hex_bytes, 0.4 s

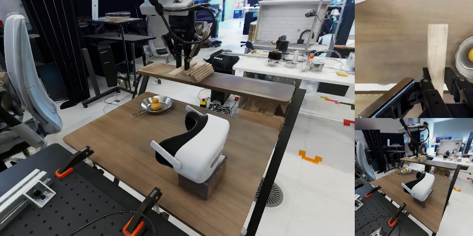R 10 184 580, -1 100 0, -83 0 55, 24. Camera 404, -2 55 84, 100 4 0

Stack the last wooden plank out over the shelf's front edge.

8007FE7FA800800800FF2
